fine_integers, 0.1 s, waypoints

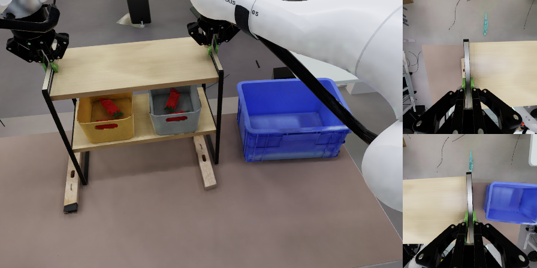R 642 -154 358, 30 1 -95, 4 -100 0, 13. L 627 243 358, 21 1 -98, 4 -100 0, 13. Camera -69 -11 806, 68 -11 -73, -16 -99 0
64152,-15401,35826,-31011,-648,-4795,1304,62712,24284,35753,-31217,-617,-3248,1328

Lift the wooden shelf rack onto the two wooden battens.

63658,-15320,38325,-31028,-650,-4866,41,62218,24364,38253,-31176,-638,-3237,0
